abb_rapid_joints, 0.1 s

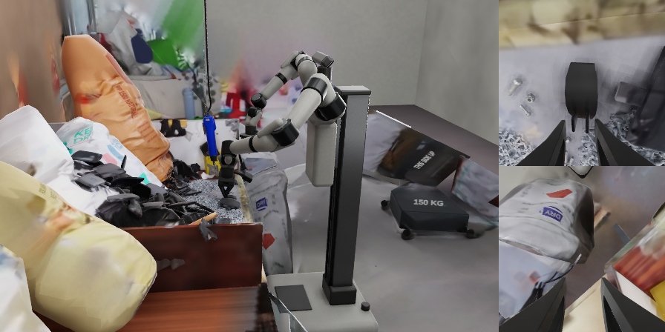R joints -70 92 -93 -121 -28 -13 -51, 249 -311 102, -1 0 -100, 78 62 -1, 29. L joints -52 36 -71 -93 -57 -38 -49, 403 29 28, 8 -18 -98, 12 98 -17, 24. Camera 515 1853 816, -11 -93 -34, -99 12 0
T_ROB_R: MoveAbsJ [-70.0,91.9,-93.5,-120.7,-27.9,-12.6,-51.1], vmax, fine, tool0;
T_ROB_R: g_MoveTo 29.5;
T_ROB_L: MoveAbsJ [-52.0,35.8,-70.6,-93.3,-57.3,-38.2,-48.6], vmax, fine, tool0;
T_ROB_L: g_MoveTo 24.4;

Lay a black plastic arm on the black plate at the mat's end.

T_ROB_R: g_MoveTo 30.5;
T_ROB_L: MoveAbsJ [-51.7,35.6,-70.6,-93.3,-57.0,-38.3,-48.4], vmax, fine, tool0;
T_ROB_L: g_MoveTo 26.3;
